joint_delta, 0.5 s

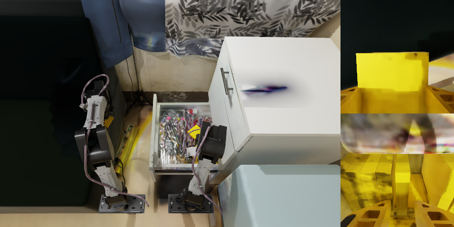R joints -16 119 45 -15 9 -106, 267 -262 229, 0 -16 -99, 100 0 0, 23. L joints 12 110 95 -66 -14 -56, 382 287 462, 9 28 -95, 94 -35 -1, 59. Camera -117 -44 1299, 54 -2 -84, 0 -100 2

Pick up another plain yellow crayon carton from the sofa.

R501415526407500501499 L412536572451493419488
